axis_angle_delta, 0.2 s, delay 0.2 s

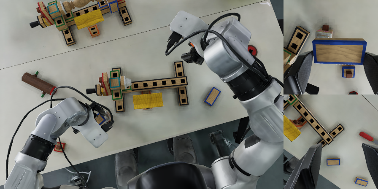R 326 -135 264, 27 15 -95, 68 -73 8, 50. L 216 166 102, -10 -11 -99, -45 89 -5, 63. Camera 146 32 834, 16 -4 -99, -22 -98 0

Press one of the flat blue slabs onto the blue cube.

right position: 0.0 0.0 0.0; rotation: -0.80 -0.59 0.09 0.1; gripper: 5.1
left position: 3.6 5.9 -0.8; rotation: 0.31 -0.21 0.93 1.7; gripper: 2.2
